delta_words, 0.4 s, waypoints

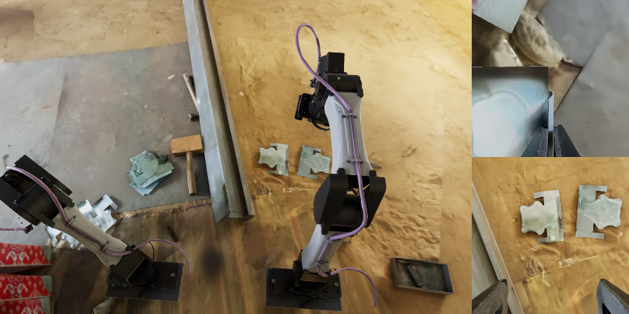R 217 652 545, -2 90 43, 97 12 -20, 54. L -622 940 334, -29 95 -11, -66 -12 74, 3. Camera 1023, 0 85 53, 100 0 0

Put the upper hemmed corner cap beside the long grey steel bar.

R right 82 up 29 near 104 tipaway 1 cw 10 tipright 5 open 1 L right 0 tipaway 0 close 3
